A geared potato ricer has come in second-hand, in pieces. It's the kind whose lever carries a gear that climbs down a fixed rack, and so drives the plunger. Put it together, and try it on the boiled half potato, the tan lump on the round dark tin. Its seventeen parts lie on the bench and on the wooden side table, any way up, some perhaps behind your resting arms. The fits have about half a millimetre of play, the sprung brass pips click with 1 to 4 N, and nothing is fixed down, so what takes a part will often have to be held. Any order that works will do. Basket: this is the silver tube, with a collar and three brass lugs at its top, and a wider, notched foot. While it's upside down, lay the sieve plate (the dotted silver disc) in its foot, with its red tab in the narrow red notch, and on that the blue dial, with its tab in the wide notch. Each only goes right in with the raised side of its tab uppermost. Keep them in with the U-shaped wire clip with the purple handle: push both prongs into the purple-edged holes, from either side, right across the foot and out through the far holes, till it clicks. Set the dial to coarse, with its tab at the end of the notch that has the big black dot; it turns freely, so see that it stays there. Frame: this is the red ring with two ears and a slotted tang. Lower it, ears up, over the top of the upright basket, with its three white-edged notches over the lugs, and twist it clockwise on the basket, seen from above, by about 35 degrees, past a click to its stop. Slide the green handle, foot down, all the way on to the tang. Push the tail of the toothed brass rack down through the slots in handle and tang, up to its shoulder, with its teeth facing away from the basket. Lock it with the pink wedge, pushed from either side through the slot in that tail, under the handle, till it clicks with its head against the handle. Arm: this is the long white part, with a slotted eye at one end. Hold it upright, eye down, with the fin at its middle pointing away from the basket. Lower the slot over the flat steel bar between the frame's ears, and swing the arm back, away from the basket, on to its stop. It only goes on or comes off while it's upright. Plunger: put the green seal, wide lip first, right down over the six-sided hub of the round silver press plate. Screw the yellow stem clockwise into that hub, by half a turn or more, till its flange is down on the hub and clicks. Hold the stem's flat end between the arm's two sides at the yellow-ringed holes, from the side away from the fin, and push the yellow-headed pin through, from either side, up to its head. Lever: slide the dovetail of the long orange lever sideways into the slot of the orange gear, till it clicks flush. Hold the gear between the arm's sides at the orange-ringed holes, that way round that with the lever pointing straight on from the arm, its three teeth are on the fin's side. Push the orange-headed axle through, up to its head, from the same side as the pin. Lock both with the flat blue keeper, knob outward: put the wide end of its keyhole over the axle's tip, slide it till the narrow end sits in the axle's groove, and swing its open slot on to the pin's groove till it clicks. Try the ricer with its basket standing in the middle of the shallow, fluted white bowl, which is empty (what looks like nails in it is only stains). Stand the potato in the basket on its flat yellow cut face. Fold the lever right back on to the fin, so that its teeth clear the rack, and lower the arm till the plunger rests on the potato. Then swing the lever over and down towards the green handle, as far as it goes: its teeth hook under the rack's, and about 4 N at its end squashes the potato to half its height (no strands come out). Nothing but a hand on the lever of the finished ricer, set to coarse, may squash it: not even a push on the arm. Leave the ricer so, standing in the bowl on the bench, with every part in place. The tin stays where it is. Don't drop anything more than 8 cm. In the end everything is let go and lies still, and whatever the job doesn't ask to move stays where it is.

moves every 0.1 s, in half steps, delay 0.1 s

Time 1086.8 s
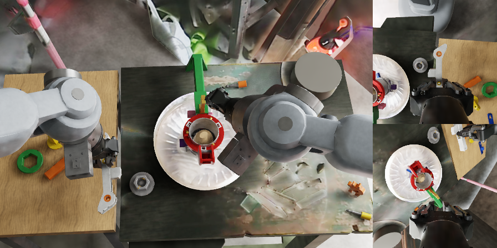C564 R512699358469576558429441539023e620636288 L457727332505600506401506487016e389607282

R507484495492520533500
R509484495490518533500
R509484495492518533500e527556453
R511486495492520531506e523560451 L513482509507486493490
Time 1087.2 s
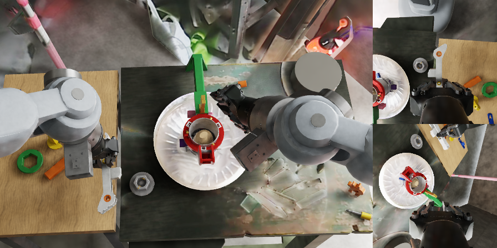C564 R514695357460571558451430551023e627644280 L457727332505600506401506487016e389607281

R507488491488518534506 L526464519515472488490
R507484495488518534506 L537454524518468484490
R514486498488518534500 L541452523516470482490
R511486495488516534500 L541454523516470482490
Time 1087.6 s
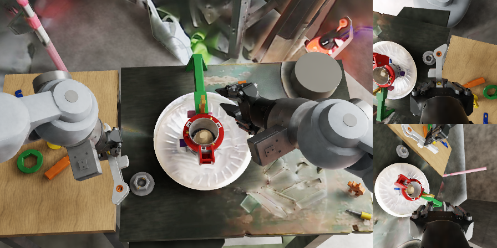C564 R515692356451565558475426562030e631653271 L463720337512598518407518467016e386607277

R514488496488516532500 L543452527516470482490
R511488495486516532500e507546455 L545454525516470480490
R512490497484516532500e505546453 L546454529516470478490
R512490497484514532505 L545458527513472476490
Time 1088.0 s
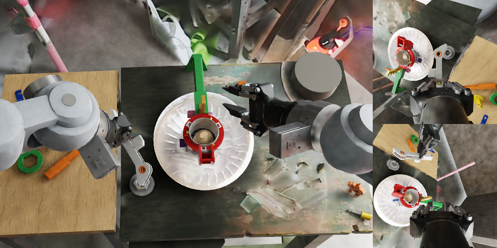C564 R517689355443558557499430571030e633660262 L471710343520592533420535451016e384608275

R514490498484514532505 L546462529513472476490
R514492498484514532505 L543464527511472477490
R514494498484514532500 L545466527511474475490
R514494498482512532500 L546468529511474473490
